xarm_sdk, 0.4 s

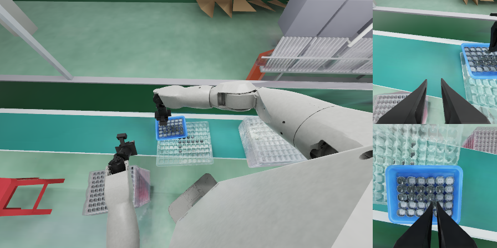R 589 -122 107, -30 17 -94, 49 87 0, 8. L 592 118 144, 65 -39 -65, -52 -86 0, 29. Base. Head -38 63. Camera 185 10 900, 35 -27 -89, -62 -78 -1
right.set_servo_cartesian([588.8, -121.5, 106.8, -180.0, -20.3, 150.8])
right.set_gripper_position(74)
left.set_servo_cartesian([592.3, 117.8, 143.5, 179.9, -49.7, -31.0])
left.set_gripper_position(271)
base.move(0.0, 0.0, 0.0)
head.move(-37.8, 63.1)

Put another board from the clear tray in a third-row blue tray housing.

right.set_servo_cartesian([603.4, -114.4, 100.2, -179.8, -20.4, 150.7])
right.set_gripper_position(0)
left.set_servo_cartesian([592.3, 118.0, 143.3, 180.0, -49.7, -31.0])
left.set_gripper_position(284)
base.move(-0.1, 0.0, 0.0)
head.move(-37.8, 63.2)
